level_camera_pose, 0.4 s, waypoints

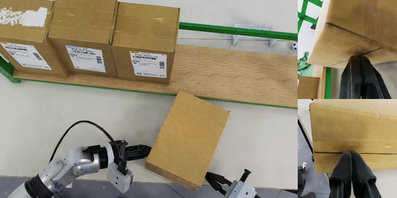R 135 765 45, -79 25 56, 55 -13 83, 0. L -1 765 103, 93 30 19, -16 83 -53, 0. Camera 827, 0 96 29, 100 0 0
R534691261421525556555487583000 L500691276593530519484583447000

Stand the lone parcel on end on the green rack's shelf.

R532689261419521555553485584000 L502688273596525515486585449000
